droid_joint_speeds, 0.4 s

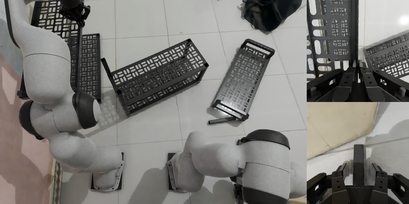R joints -106 10 0 -157 -80 144 112, -172 -535 31, -58 8 -81, 13 99 0, 47. L joints 3 5 3 -76 -1 81 -44, 561 279 531, -1 0 -100, 9 -100 0, 4. Camera -50 -39 1190, 35 0 -94, 1 -100 1

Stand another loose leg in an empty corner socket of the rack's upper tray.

[0.00, 0.00, 0.01, 0.00, 0.00, -0.01, 0.00, 1.00, 0.00, 0.00, 0.00, 0.00, 0.00, 0.00, 0.00, 1.00]
